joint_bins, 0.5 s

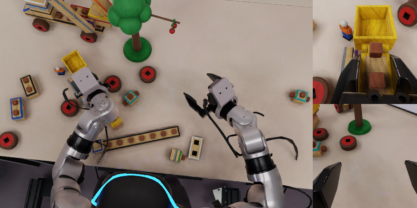R joints -34 -55 14 -6 49 35 27, 361 -122 109, 65 65 -38, 71 -71 0, 80. L joints -38 26 -17 -2 -61 28 77, 376 206 61, 68 54 -50, 63 -78 2, 31. Camera 75 -31 917, 27 2 -96, 9 -100 0

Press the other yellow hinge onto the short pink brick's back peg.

128 128 128 128 128 128 128 239 125 114 137 136 143 135 122 0
